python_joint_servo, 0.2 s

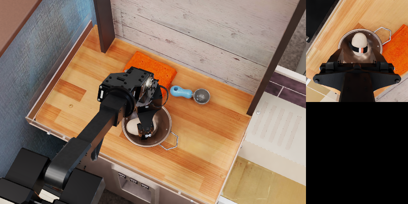R joints 6 0 31 2 57 55, 271 34 78, -1 0 -100, 76 65 0, 51. Camera -14 -139 861, 38 20 -91, 46 -89 0
arm.servo_j([0.111, 0.000, 0.541, 0.032, 0.991, 0.963])
arm.gripper.move(0.051)

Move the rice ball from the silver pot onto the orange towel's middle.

arm.servo_j([0.106, 0.005, 0.535, 0.033, 0.984, 0.965])
arm.gripper.move(0.050)
